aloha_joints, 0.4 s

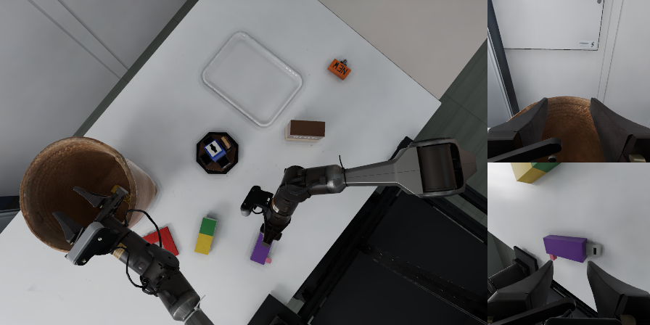R joints 50 113 -73 45 48 4, 205 87 79, -22 51 -83, 15 -82 -55, 48. L joints -5 108 -74 -12 -30 6, 579 287 313, 100 6 1, 6 -100 -1, 59. Camera 335 44 938, 5 -6 -100, -77 -64 0
[-0.087, 1.881, -1.296, -0.210, -0.531, 0.096, 0.60, 0.880, 1.976, -1.267, 0.783, 0.834, 0.077, 0.49]

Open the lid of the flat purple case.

[-0.087, 1.881, -1.296, -0.210, -0.531, 0.096, 0.60, 0.873, 1.965, -1.249, 0.796, 0.824, 0.094, 0.48]
